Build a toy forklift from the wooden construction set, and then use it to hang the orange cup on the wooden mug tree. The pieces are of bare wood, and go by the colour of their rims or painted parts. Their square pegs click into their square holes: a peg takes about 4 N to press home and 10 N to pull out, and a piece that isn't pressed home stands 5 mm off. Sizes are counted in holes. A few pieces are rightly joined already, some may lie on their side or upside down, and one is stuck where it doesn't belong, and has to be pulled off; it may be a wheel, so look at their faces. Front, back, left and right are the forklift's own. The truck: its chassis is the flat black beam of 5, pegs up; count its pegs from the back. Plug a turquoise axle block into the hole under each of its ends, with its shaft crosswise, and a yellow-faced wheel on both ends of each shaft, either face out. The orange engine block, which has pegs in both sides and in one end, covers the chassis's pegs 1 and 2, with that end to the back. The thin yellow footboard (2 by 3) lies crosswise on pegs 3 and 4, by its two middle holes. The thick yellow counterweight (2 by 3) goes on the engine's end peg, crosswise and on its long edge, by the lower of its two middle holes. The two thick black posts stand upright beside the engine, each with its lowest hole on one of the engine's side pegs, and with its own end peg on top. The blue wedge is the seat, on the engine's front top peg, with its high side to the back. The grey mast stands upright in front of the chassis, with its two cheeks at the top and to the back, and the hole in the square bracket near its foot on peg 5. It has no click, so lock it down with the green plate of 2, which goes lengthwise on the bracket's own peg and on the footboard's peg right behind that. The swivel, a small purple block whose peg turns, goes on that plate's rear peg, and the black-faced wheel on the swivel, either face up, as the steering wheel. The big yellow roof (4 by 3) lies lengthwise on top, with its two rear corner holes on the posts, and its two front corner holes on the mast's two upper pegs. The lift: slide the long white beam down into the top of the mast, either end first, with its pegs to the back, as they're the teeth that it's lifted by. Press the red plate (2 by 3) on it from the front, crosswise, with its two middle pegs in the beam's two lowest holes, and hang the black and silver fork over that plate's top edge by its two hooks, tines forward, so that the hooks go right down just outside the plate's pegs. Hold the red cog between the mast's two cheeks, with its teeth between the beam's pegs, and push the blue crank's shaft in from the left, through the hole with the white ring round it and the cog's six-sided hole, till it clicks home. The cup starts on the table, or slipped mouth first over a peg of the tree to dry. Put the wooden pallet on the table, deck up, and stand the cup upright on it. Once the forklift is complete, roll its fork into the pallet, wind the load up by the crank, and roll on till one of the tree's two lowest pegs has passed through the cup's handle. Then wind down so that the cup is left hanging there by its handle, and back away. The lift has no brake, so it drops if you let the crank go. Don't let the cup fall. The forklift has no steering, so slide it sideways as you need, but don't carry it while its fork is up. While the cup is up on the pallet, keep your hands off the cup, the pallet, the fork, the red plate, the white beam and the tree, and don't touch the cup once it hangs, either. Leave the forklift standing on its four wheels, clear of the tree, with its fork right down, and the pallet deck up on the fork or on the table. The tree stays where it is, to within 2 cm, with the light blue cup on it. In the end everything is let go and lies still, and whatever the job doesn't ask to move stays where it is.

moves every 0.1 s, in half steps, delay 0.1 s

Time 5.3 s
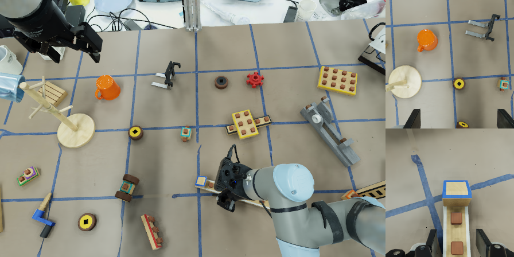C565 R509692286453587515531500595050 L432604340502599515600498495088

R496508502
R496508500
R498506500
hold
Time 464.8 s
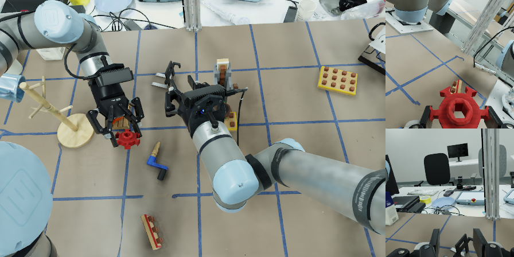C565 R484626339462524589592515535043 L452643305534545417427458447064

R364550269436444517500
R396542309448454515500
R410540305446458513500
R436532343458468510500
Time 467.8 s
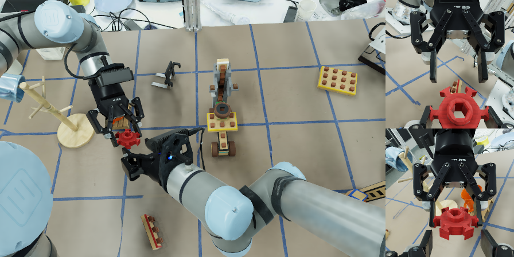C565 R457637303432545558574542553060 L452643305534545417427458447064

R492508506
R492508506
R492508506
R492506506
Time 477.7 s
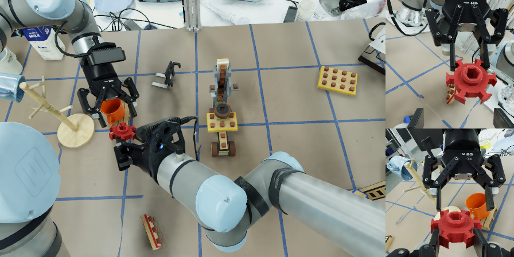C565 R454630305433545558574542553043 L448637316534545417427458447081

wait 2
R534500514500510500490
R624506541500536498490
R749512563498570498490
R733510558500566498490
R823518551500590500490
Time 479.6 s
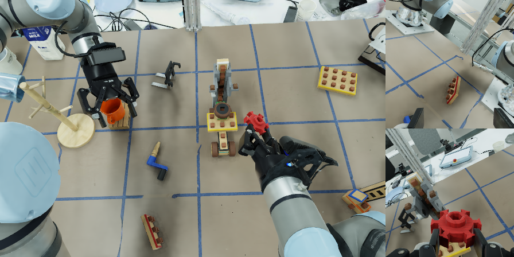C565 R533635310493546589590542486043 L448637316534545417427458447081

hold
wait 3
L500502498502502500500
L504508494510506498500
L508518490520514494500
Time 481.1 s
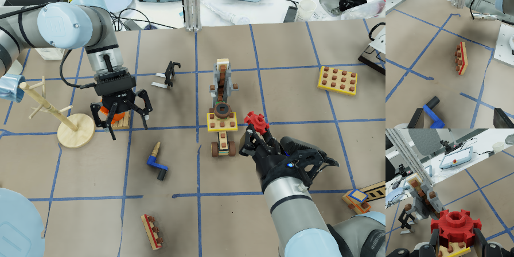C565 R533635310493545589590542486043 L453646311515575435408487464081

L534534482582582485500
L534524482580580489500
L532514484576578491500
L530506484572572495500
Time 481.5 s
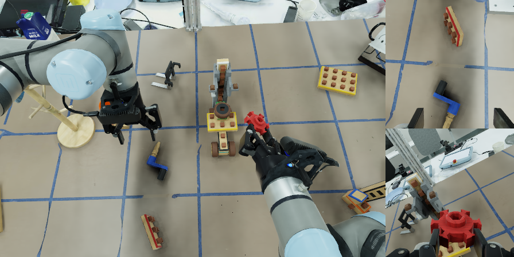C565 R533635310493545589590542486043 L457651309503592462400501495081

L528500484564566497500
L524496484556556499500
L520494486546546500500
L514494488532532500500
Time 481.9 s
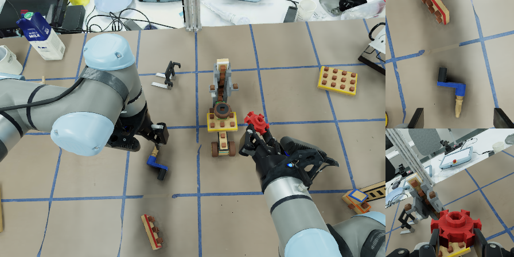C565 R533635310493545589590542486043 L460651307497599489403500523081

L508496492520520500500
L504498494512512500500
L502500496506506500500
hold
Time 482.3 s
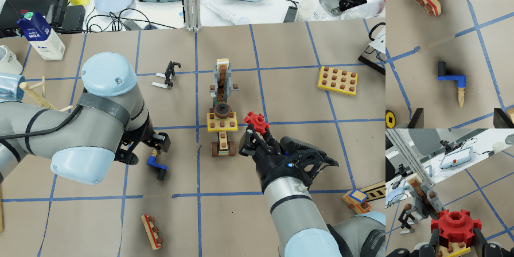C565 R533635310493545589590542486043 L461650306497600500406497533081

hold
hold
hold
L500518504
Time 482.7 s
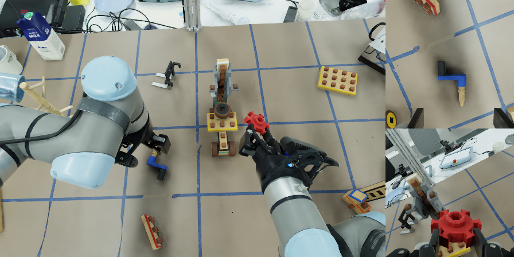C565 R533635310493545589590542486043 L462650305497600502406496535081

L502558510
L502614514
L502668512
L500698504
L498700494
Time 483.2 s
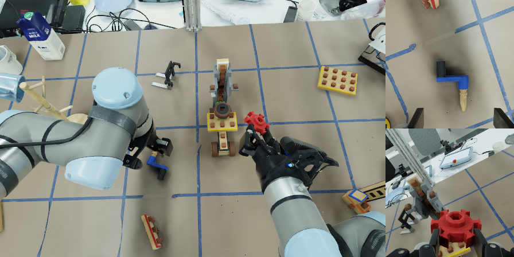C565 R533635310493545589590542486043 L462662307497600502406496535081

L496666488
L496616488
L496570490
L498538494
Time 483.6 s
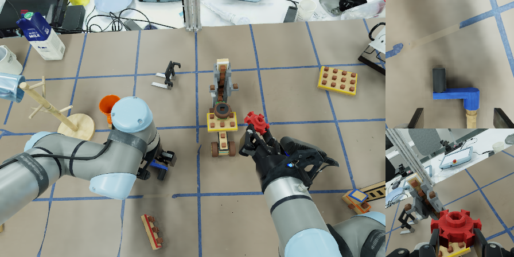C565 R533635310493545589590542486043 L462682306497600502406496535081

L498518498
L498510500
L500506500
hold
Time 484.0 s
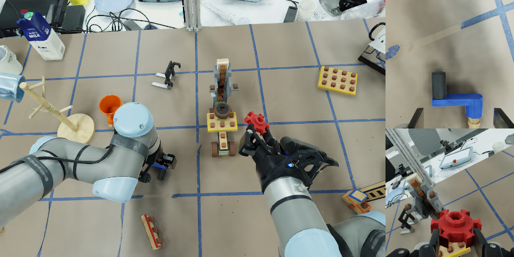C565 R533635310493545589590542486043 L462685305497600502406496535081

hold
hold
hold
hold
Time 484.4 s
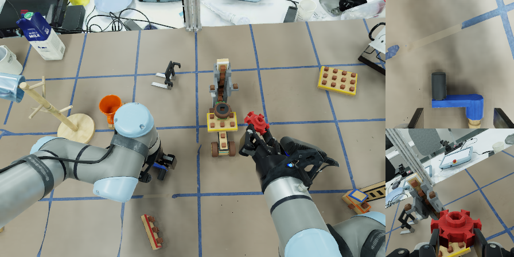C565 R533635310493545589590542486043 L462686305497600501406497534081

hold
L498506502
L498514504500498500500
L498520504
L498526504500496500500
L498528502
L498526502
L498524500
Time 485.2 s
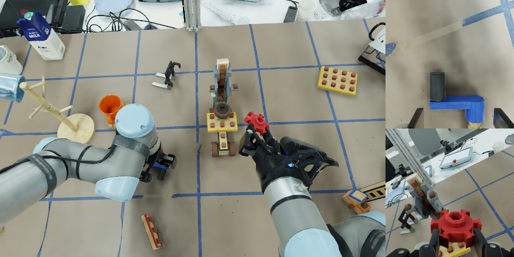C565 R533635310493545589590542486043 L461688306497600501406497533081

L498522500
L498520500
L498518500
L500518500
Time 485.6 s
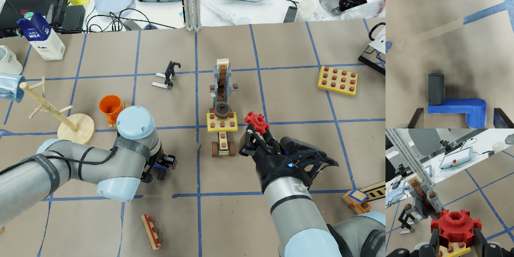C565 R533635310493545589590542486043 L461691306497600501405497532081

L500516498
L500516498
L500514498
L500512498
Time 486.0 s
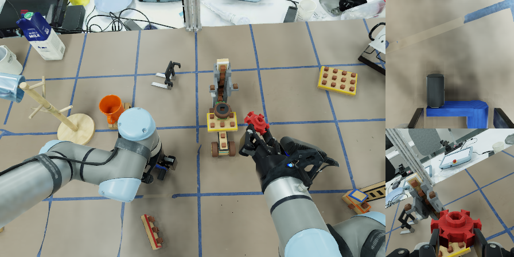C565 R533635310493545589590542486043 L461693306497600501405497532081

L500510498
L500510498
L500510500
L500510500
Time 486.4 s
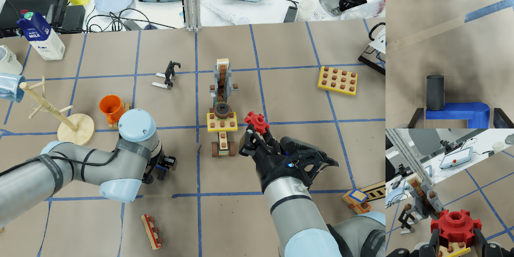C565 R533635310493545589590542486043 L461694306497600501405497532081

L500510500
L500510498
L498510498
L498510498
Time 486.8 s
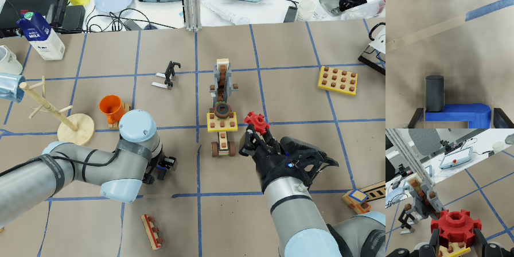C565 R533635310493545589590542486043 L461695306497600501405497532081

L498510498
L500508498
L500506498
L500504500
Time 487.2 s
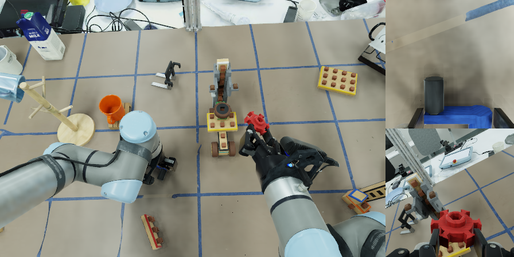C565 R533635310493545589590542486043 L461696306497600501405497532081

hold
hold
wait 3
L500500498500498500460
L500500498500498500460
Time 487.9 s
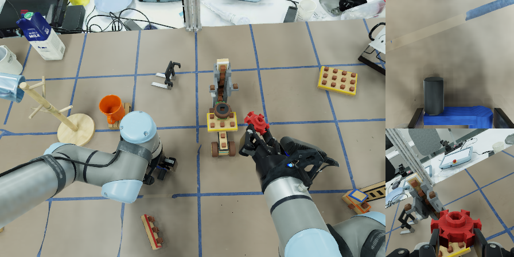C565 R533635310493545589590542486043 L461696306497600501405497532081

L500500498500498500460
hold
L500500500500500500460
L500500500500500500460
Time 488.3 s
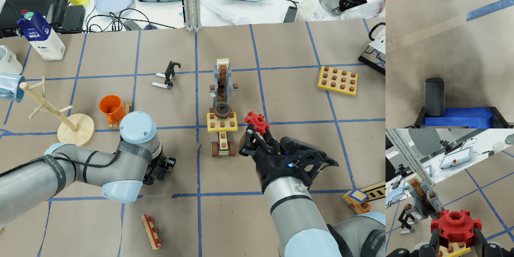C565 R533635310493545589590542486043 L461697306497600501405497532072

L500500500500500500460
L500500500500500500460
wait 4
L500464502
L500428502
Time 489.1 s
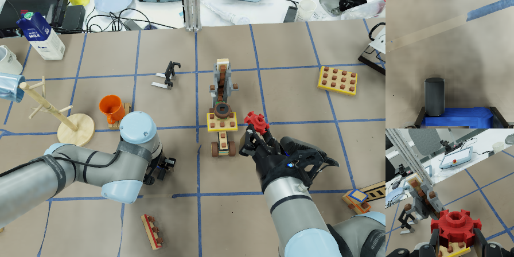C565 R533635310493545589590542486043 L461697306497600501405497532072

L500428502
L502440504
L500462504
L500480504
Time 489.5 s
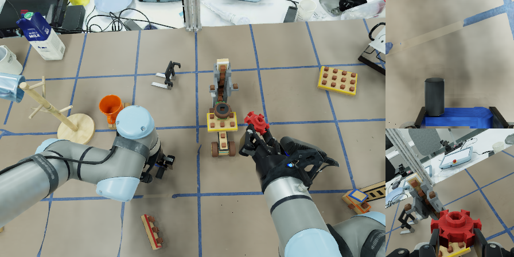C565 R533635310493545589590542486043 L461690306497600501405497532072

L500488504
L500494504
L500496504
hold
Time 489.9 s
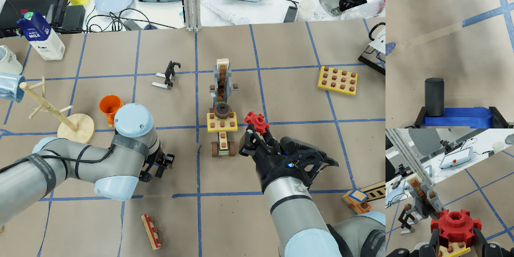C565 R533635310493545589590542486043 L461688306497600501405497532072

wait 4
R500502504498502502490
R494504510496502508490
R488510518490506518490
R478516530484510528490
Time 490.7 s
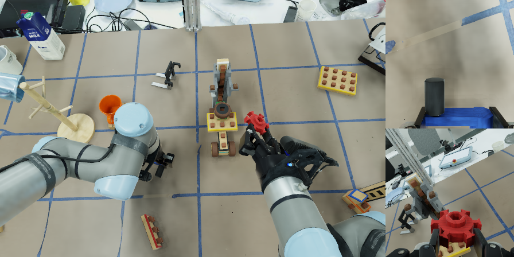C565 R533635310493546589589543485043 L461687306497600501405497532072

R468524540478514540490
R463530550473518550490
R457536556467524560490
R453538560463528566490
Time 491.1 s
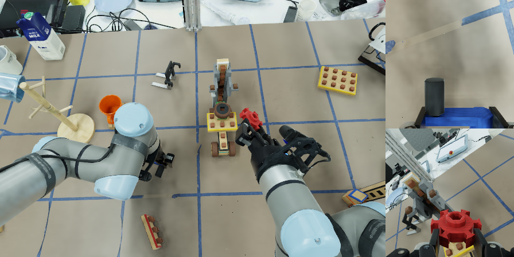C565 R530638315490551585581554477043 L461688306497600501405497532072

R451540563457532570490
R449540563455536572490
R451538561451540573490
R453536556449544573490
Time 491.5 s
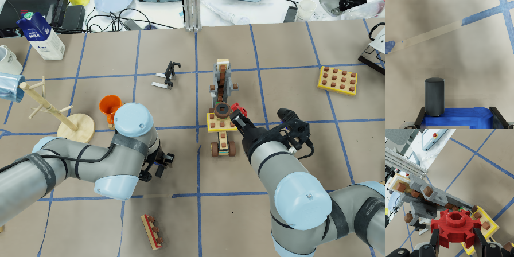C565 R524642322484561577558569457043 L461688306497600501405497532072

R457532552449544569490
R460528546451544565490
R464524540455542556490
R470520532460538548490
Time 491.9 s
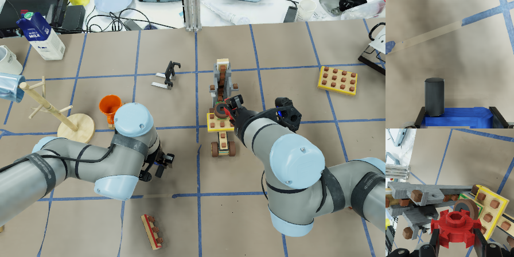C565 R519646329478571567528570435043 L461688306497600501405497532072

R476516526466532538490
R482512518474524528490
R488508512484514518490
R494506506490508510490
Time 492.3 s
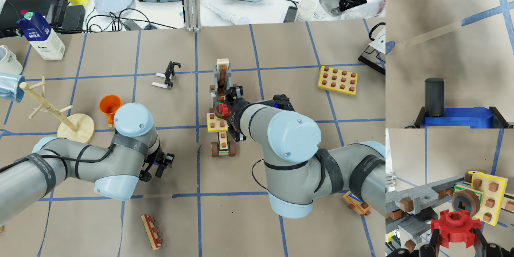C565 R516648332474576560506563423043 L461688306497600501405497532072

R496504504494504506490
hold
hold
hold
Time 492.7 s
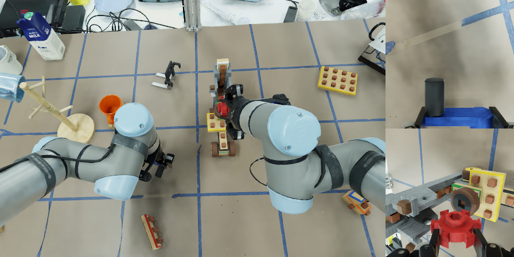C565 R515648333472577558502561421043 L461688306497600501405497532072

hold
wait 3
R502496506502500498490
R504494512502502496490
R504494514
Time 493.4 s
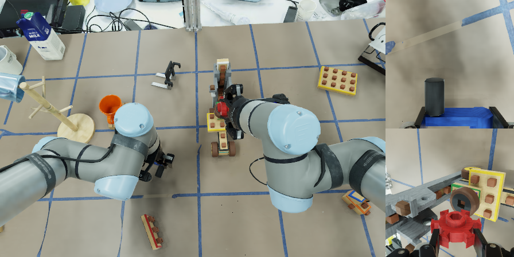C565 R515648333472577557502560420043 L461688306497600501405497532072

R502496516
R500498516
R500500516
R500500516
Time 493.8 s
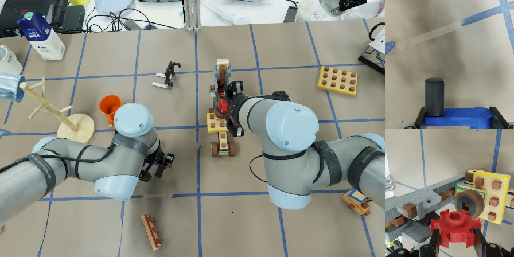C565 R515648335474577558502561421043 L461688306497600501405497532072

R500500516
R500500516
R500500516
R500500516
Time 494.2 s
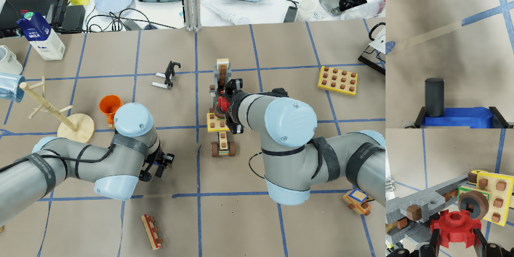C565 R515648337474577558502561421043 L461688306497600501405497532072

R500500516
R500500516
R498500516
R498500516
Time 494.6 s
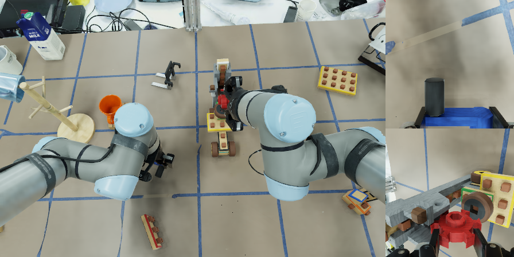C565 R515648339474577558502561421043 L461688306497600501405497532072

R498500516
R500500516
R500500516
R500500512
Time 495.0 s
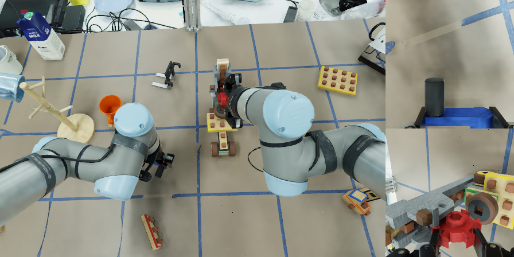C565 R515648341474577558502561421043 L461688306497600501405497532072

R500498512
R500498510
R500498510
R500500510
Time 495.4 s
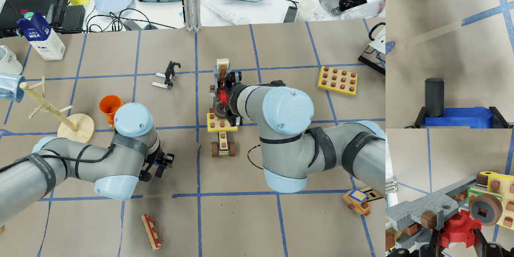C565 R515648342474577558502561421043 L461688306497600501405497532072

R500500510
R500500510
R500500508
R500500508
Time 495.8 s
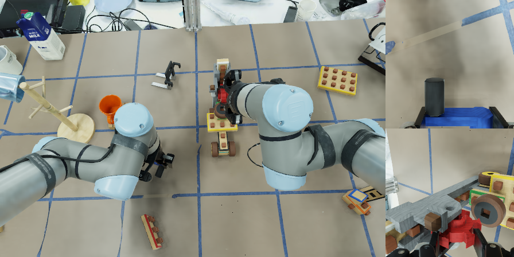C565 R515648343474577558502561421043 L461688306497600501405497532072

R498500508
R498500508
R498500508
R500500508
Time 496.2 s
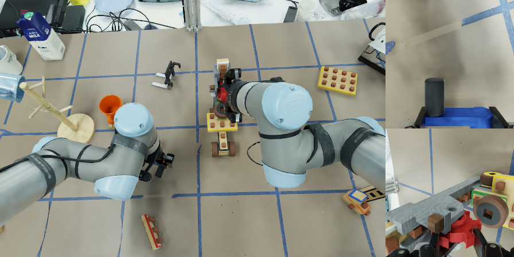C565 R515648344474577558502561421043 L461688306497600501405497532072

R500500508
R500500508
R500500508
R500500506
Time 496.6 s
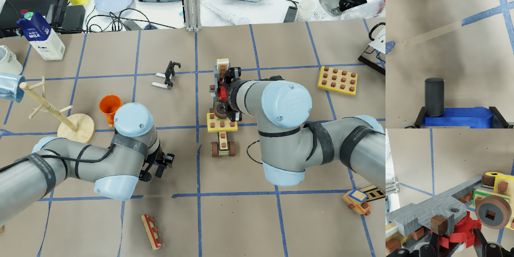C565 R515648345474577558502561421043 L461688306497600501405497532072

hold
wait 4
L502498502500504500490
L508492512500510500490
L514484524502522500490
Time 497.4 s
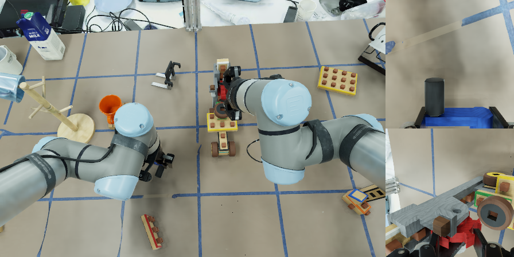C565 R515648346474577558502561421043 L461688306497600501405497532072

L524472540502534500490
L533464556504548500490
L541452570506560500490
L549442582506572500490
